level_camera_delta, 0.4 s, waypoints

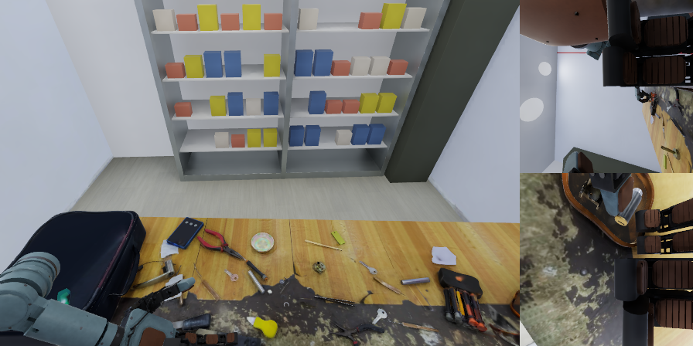R 722 651 301, 3 100 -7, -69 -3 -72, 21, tips -72 -77 104, -71 -105 107, -50 -120 108, -14 -81 61, 5 -92 52. L -103 477 199, 76 -61 23, 65 66 -39, 146, tips -81 47 121, -118 210 87, -92 222 82, -12 82 61, 8 92 53. Base. Camera 664, 0 61 79, 100 0 0

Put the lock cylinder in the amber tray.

R498496497498501500506i499496502m499497501r500500501l500500501 L500500500500500500501t501500500r500500500l500500500 B500500500
